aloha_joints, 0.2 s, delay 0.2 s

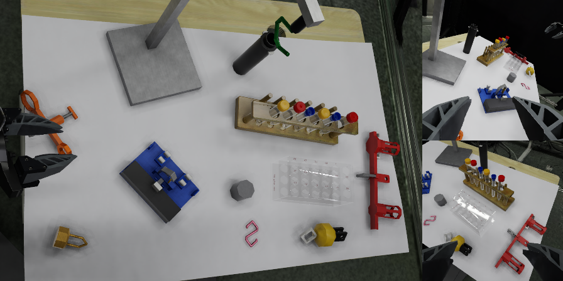R joints -156 -53 154 -96 26 6 69, 169 -523 242, 59 33 -74, 49 -87 0, 79. L joints 91 -41 -67 -87 -38 9 -63, 330 122 172, 14 -93 -34, -88 -28 38, 49. Camera 149 203 924, 22 -38 -90, -10 -93 37
[1.585, -0.724, -1.172, -1.514, -0.663, 0.158, -1.094, 0.62, -2.717, -0.928, 2.683, -1.682, 0.454, 0.111, 1.210, 1.00]

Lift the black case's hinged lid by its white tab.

[1.545, -0.789, -1.082, -1.604, -0.636, 0.450, -0.948, 0.42, -2.717, -0.928, 2.683, -1.682, 0.454, 0.111, 1.210, 1.00]
